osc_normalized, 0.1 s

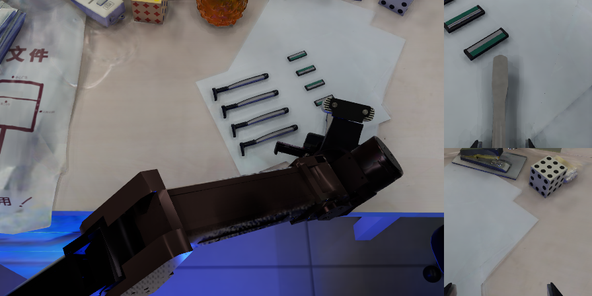R 400 -390 199, 80 18 -57, 22 -98 0, 54. L 353 -219 13, 77 -18 -61, -26 -97 -4, 24. Camera -1 -1 697, 44 -5 -89, -1 -100 5

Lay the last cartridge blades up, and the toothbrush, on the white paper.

[0.000, 0.000, 0.000, 0.000, 0.000, 0.000, -0.27, -0.003, 0.007, 0.033, 0.000, 0.000, 0.000, 0.41]
